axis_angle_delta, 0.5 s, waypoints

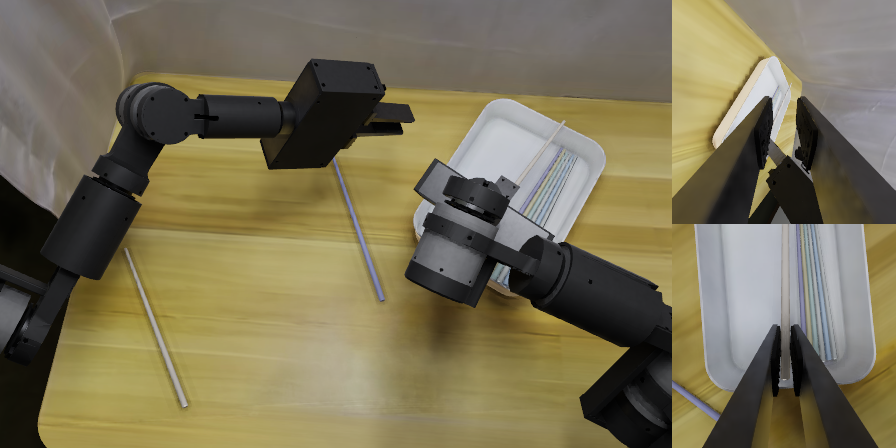R 465 -164 79, 35 -24 -90, -56 -83 0, 7. L 559 -34 171, 35 -82 -45, 12 -44 89, 18. Camera 91 14 857, 42 3 -91, 7 -100 0

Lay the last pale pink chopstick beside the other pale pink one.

right position: -0.3 17.1 -1.0; rotation: 0.55 -0.29 0.78 28.8; gripper: 0.3
left position: 0.0 0.0 0.0; gripper: 1.8
